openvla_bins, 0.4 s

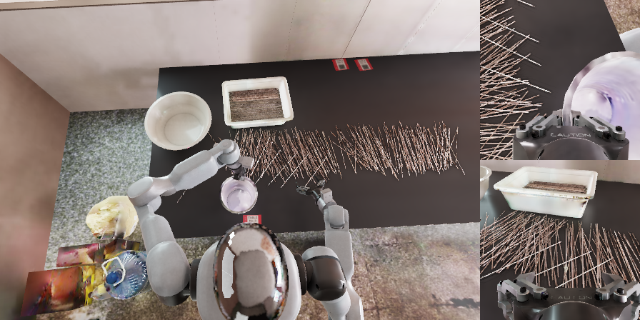R 339 93 1283, -23 -50 83, 95 -29 8, 101. L 21 97 1234, 24 45 86, -29 88 -37, 13. Camera 1389, -1 -37 -93

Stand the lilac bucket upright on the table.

128 128 128 128 128 128 255 129 127 131 127 124 131 0
